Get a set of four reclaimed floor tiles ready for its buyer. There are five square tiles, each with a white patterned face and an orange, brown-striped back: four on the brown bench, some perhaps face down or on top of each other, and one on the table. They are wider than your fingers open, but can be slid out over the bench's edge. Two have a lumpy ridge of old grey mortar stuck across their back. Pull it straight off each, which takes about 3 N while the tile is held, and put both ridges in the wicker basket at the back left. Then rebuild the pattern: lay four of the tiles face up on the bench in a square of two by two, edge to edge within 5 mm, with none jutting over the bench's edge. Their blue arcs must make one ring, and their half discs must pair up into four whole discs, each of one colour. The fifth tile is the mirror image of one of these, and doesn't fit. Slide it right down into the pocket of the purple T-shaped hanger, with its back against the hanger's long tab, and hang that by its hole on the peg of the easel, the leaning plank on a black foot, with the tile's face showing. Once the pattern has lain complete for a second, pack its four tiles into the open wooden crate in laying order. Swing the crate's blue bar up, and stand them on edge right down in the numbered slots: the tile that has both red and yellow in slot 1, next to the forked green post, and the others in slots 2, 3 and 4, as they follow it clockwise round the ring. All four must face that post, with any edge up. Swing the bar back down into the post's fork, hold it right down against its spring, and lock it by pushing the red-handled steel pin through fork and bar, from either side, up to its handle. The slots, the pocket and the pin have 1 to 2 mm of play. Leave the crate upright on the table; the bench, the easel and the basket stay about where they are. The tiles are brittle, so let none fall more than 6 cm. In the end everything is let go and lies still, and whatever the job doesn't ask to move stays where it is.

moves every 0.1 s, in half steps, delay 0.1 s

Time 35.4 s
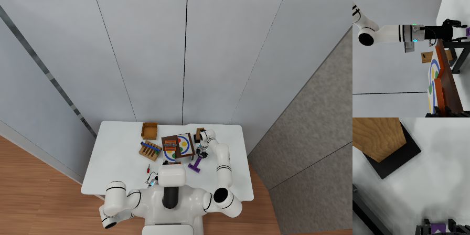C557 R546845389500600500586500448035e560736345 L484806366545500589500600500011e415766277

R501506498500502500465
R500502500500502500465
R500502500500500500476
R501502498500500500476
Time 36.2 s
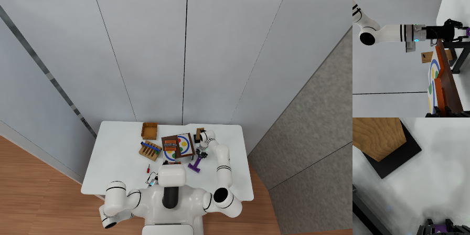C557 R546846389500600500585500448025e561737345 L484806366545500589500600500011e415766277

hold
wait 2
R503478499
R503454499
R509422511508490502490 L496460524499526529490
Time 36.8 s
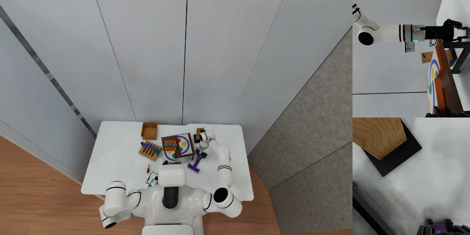C557 R545844388499600500585501448025e564734345 L484806366545500589500600500011e413764278

R514402521515482505490 L493420548500554559490
R517390537531464514490 L492400556501568574490
R520388549546448521490 L512408546498572577490
R517388552551444525490 L552406540498572577490
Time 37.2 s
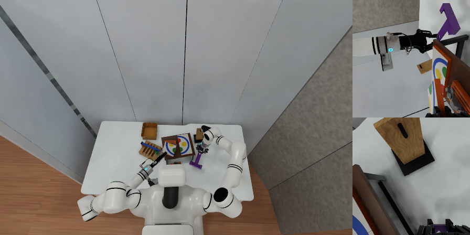C557 R544825392489598514594515468025e580723342 L484791376567521571466594505011e393752287

R512390548550446527490 L581398543499574580490
R487394546548448528490 L603396544501576580490e532352794
R474400542544452527490 L610388549506574578490e589308790
R481444521524476516490 L583410535507552557490e589344699
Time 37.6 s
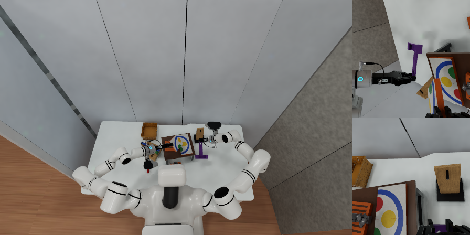C557 R541803403460584536591535521025e599718328 L495779384574554540435573523011e389737319

R472450522520478515490 L559422519507532532490e566394614
R445432528532458517490 L533452502508514509490
R424410540538454527490
R425420530534454526490
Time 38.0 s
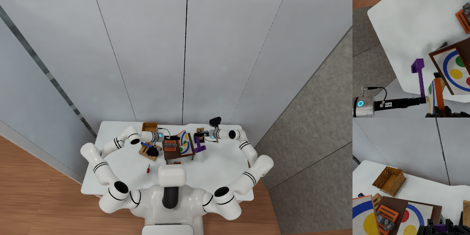C557 R532788409440569540577536552025e600724326 L504768388569566529428559537011e398720341

R451454516516476516490
R475484505502494507490
R494500498
hold
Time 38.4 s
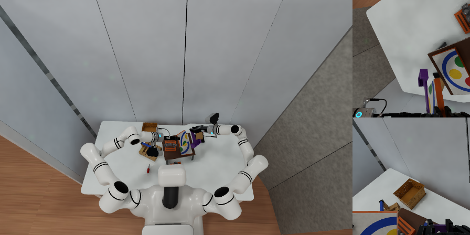C557 R524780412428559537565536567025e596729329 L504768388569566529428559537011e398720341

hold
hold
L525514489
L548526476
L551520472
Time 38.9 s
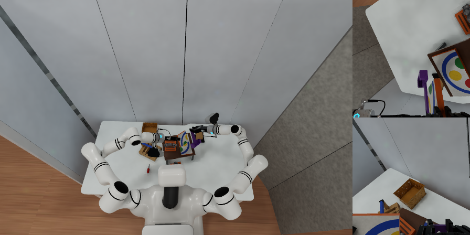C557 R524780412428559537565536567025e595729329 L506771387568567530427559536011e400721342

L556520484502504501490
L562528491
L547518490
R498496499 L540514513
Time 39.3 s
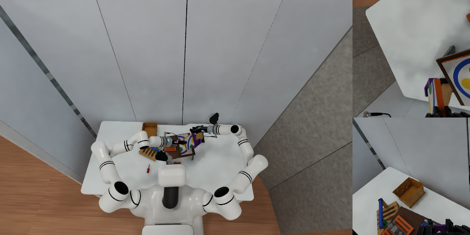C557 R524781412429560537565536567026e595729329 L516775384568567530427558537011e408725346

L538518540
L547520549
L551518544
L535506535
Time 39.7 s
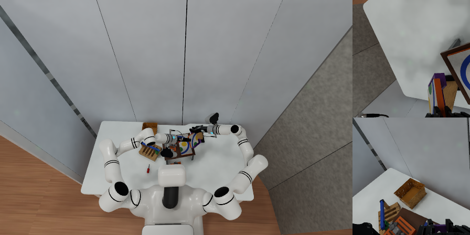C557 R524780412428559537565536567025e595729329 L523780392568567530427558537011e415727349

L519494525501500498490
L500498519503498499490
L491506514
L490514511504500501490
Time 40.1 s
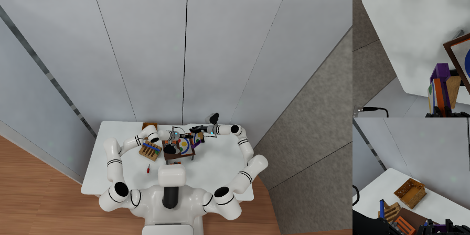C557 R524780412428559537565536567025e595729329 L526780397569566530428558538011e420727350

L489518513
L499514515504500501490
L506514515
L508510502505498497490
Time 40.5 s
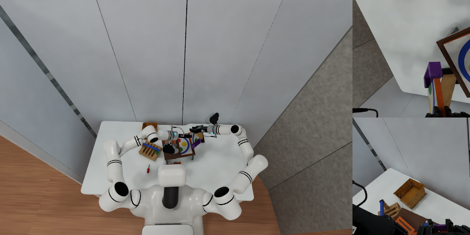C557 R524780412428559537565536567025e595729329 L524783400568566532427556539011e419729349

L502508492508494496490
L498508487510492495490
L498508487510494495490
L496506486505498497490e489516488
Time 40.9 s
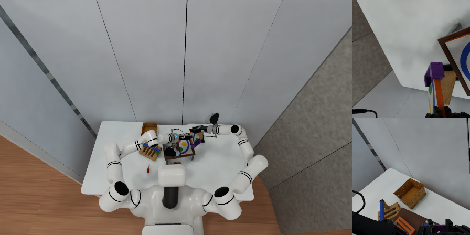C557 R524780412428559537565536567025e595729329 L525784399568562539427556538011e418732348

L495500488
L499500497496504501490
L503508499489506503490
L507510498488506505490
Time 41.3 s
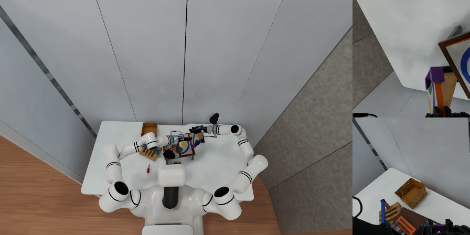C557 R524780412428559537564537567025e595729329 L524785397569562537428557539011e417733347

L510510495490506505490
L506508496495504503490
L506510494496504501490
L506514494495504503490
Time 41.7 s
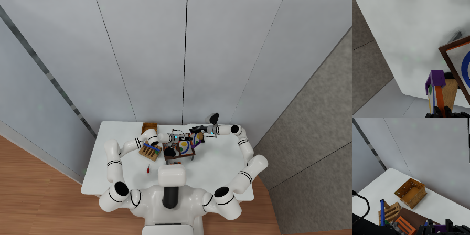C557 R524780412428559537564536567025e596729329 L526787397569565531428558538011e419729349

L507512492495502503490
L504506495
L503504497
L501502496
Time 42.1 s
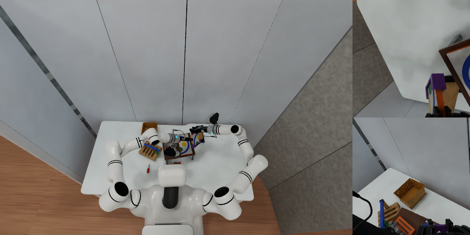C557 R524780412428559537565536567025e596729329 L526788396569566529428558538011e420729350

L501502496
hold
L501502498500500500514
L501500498500500500514
L501500498498500499511
hold
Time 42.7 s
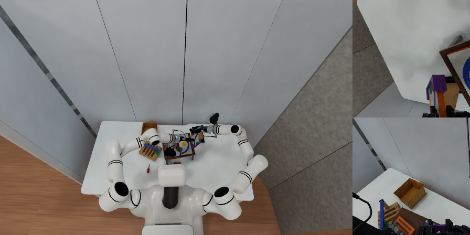C557 R524780412428559537565536567025e596729329 L527788396569567529428558538022e420729349

L480482496
L464464486
L453458489
L451460490
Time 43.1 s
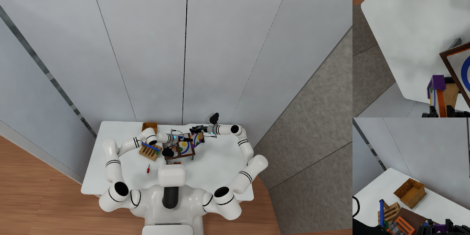C557 R524780412428559537565536567025e596729329 L523784393569567528428559538023e416727349

L468476496
L484494503
L496500501
hold
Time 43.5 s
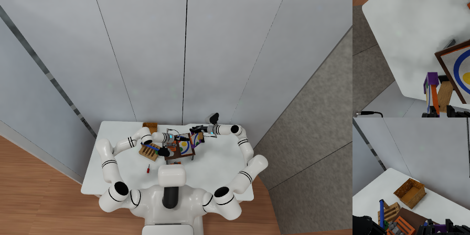C557 R524780412428559537565536567025e596729329 L518780392569567529428558537023e411724348

hold
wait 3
R511508504498514487490 L475516505473466500518
R523518507495530471490 L449532509445430501518
R534518513499534464490 L437536511438420503512
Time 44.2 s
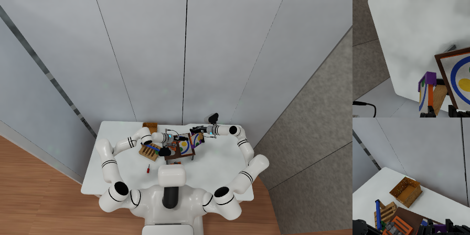C557 R525783412435564540572535560025e597725329 L514782393564571530423563513034e412724348

R539510523504532463490 L443534509439420501500
R545510531509534467490 L443536509436420502500
R548508539514536469490 L444536505434420502500
R545516536521536473490 L446534505435420500500
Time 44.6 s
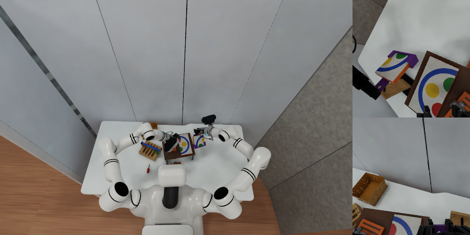C557 R535788416465577554592518534025e597713331 L501790395545585526438551440041e416723350

R538524531526534479490 L446536504435420500500
R528552511530530485490 L446536504435418500500
R526574498533528490490 L449534502433418499500
R512590477531514495490 L473520498460454500500e537488510
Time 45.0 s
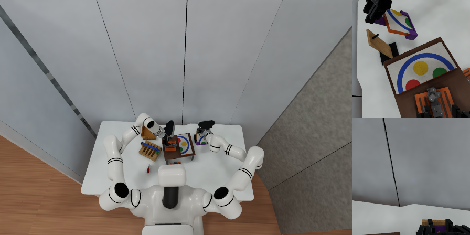C557 R545794422492567574600501510025e594722332 L488797397535594507490511401041e423721352

R500596462528502499490 L500504494489490501500
R495564469513498500490e495596437 L509496497
R496528486e496544467 L501498504
R495498503
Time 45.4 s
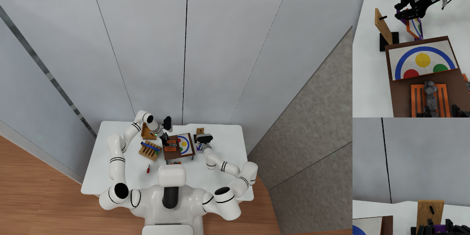C557 R546808417496556583600498507025e592745322 L486799396534594500502500400041e427720354

hold
hold
hold
hold
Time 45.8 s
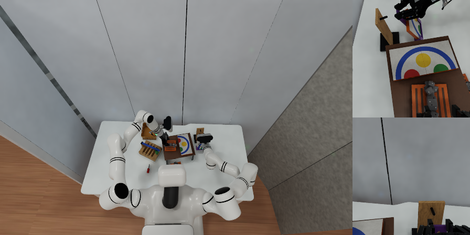C557 R546808417495555583600499506025e592747321 L486799396534594501502500400041e427720354

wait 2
R499494515520500502490
R498490527541498505490
R496502518545498504490
R494508511543498503490
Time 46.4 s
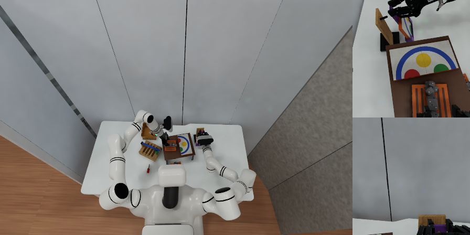C557 R546805422494537593600500507025e589754315 L486799397534594501502500400041e427720354

R493512502523498501490
R493514496e480522479
Re493510489
hold
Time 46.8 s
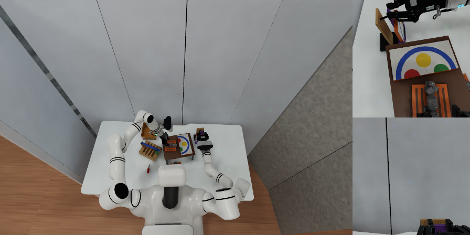C557 R545806423493524597600500508025e583763307 L486799396534594501502500400041e427720354

hold
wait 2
R501502504
R499504508499498502490
R496502513
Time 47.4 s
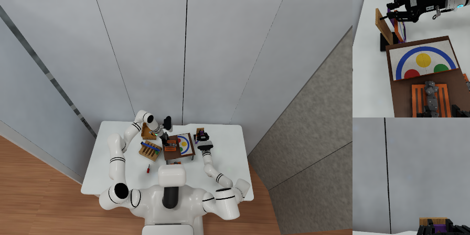C557 R545807423493524597600500508025e582764306 L486799396534594501502500400041e427720354

R497502516
R500500513
R496500511
R496502513
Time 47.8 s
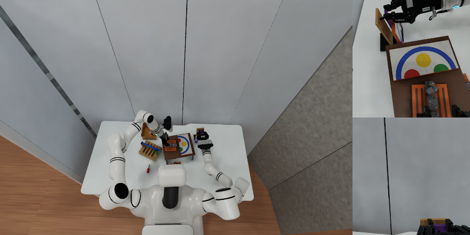C557 R545808425492524597600501508025e582763308 L486799396534594501502500400041e427720354

R497502510
R496500505
hold
hold
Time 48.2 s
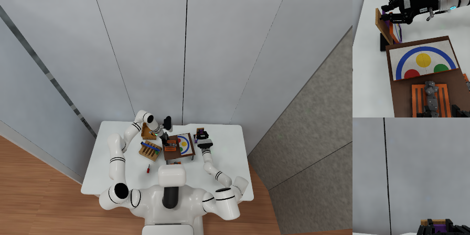C557 R545808427492524597600501508025e581763310 L486799396534594501502500400041e427720354

hold
R498500508
R498504514
R498506512
R498506508
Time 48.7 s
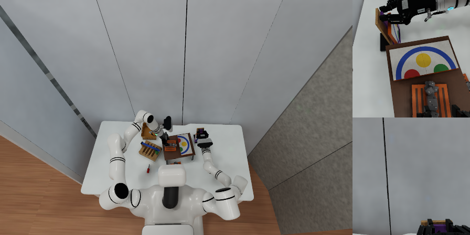C557 R545809428492524597600501508025e580763311 L486799396534594501502500400041e427720354

R499504504
R497504501
R498504499498500499516 L510524501
R498502499498500499516 L522548505
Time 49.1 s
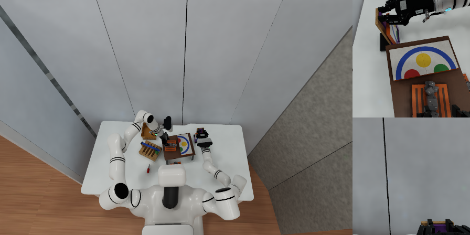C557 R545809429492524597600500508026e579763311 L486799397534594501502500400041e427720354

R499502497499500502514 L521554499
L518544497
R504492476 L507536498
R505484459 L503528499
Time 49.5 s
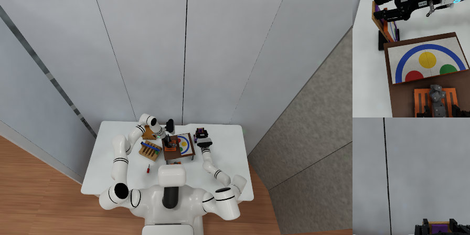C557 R544809429491524597600501509040e579763311 L489809397534594501502500400041e432724353

R510482457 L501522498
R511492474 L499514497
R509494480 L499506497498500499460
R505490478 L498502499500500500460
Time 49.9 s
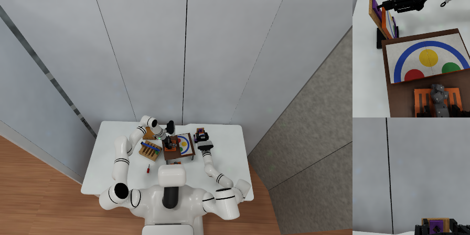C557 R544806422491524597600501509040e583763305 L490812397534594501501500400035e433726353

R505490478 L500502500500500500471
R506494481 L501500498500500500481
R506496483 L500500500500498500481
R505496485 L500500500500500500481
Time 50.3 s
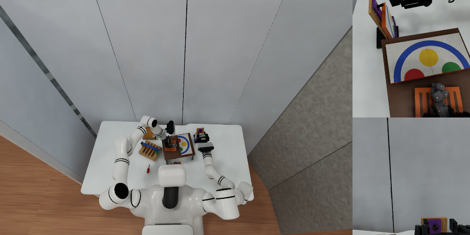C557 R545804418491524597600501509040e585763302 L490812397534594501502500400020e433726353

R505494485
R505494485
R506496489
R504500495
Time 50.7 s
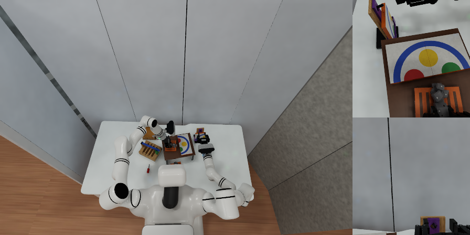C557 R545803416491524597600501509040e587763300 L490812397534594500501500400020e433726353

hold
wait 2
R485498468515486467491 L498488499
R469496440532472433491 L500478500
R462504422537466419493 L502458501
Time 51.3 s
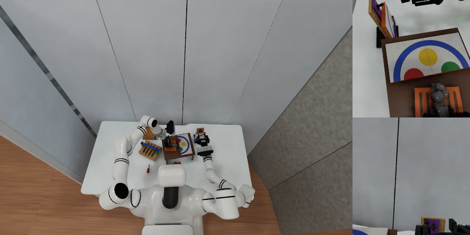C557 R543802412488518598598484515035e587763298 L489811397533594500502500400020e433726353

R466498424539466420500 L506440500
R466496424539466420500 L533436494499492496490
R467496426539466420500 L557442485497484497490
R467496426538466422500 L580452473497484497490
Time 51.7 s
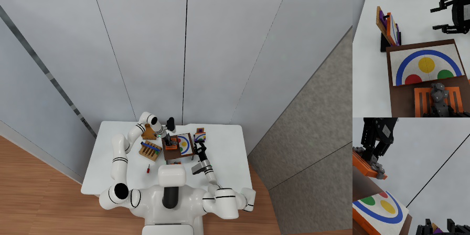C557 R534801396469503595566429524031e590761294 L492801396534594501508499400020e432721354

R467496426538466422500 L589458472497482495490
R466498424538464422500 L559476481499490496490
R466500424538464422500 L521492492
R481500454521480454500e524478478 L503500499
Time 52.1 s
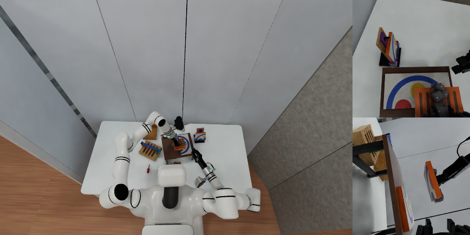C557 R526801381447502585511401509031e595757293 L505795392535593503518497402020e436718355

R498500487504494489500e508494482 L503498497
R503500499 L503498497
hold
hold
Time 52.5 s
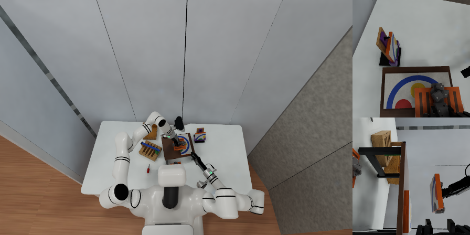C557 R525800377442504582498400503031e598754291 L505795392535593503518497402020e437718355

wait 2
R498496499500482500500 L519506494502522501490
R499492497502462501500 L537514485506546502490
R501486503507454498500 L535510482502530501490
R499486502509452499500 L521502488498508499490
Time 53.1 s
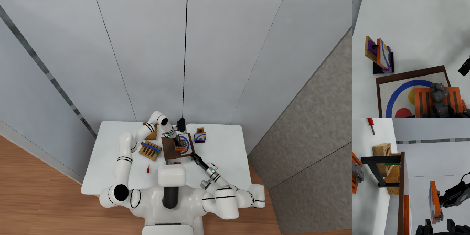C557 R524800376430503571500400505031e599751298 L508796391535594499500500400020e441718355

R497488503507472498500e490496539
R494492504505490497500e498500506
R493498496 L503498497
R497502497 L503498497
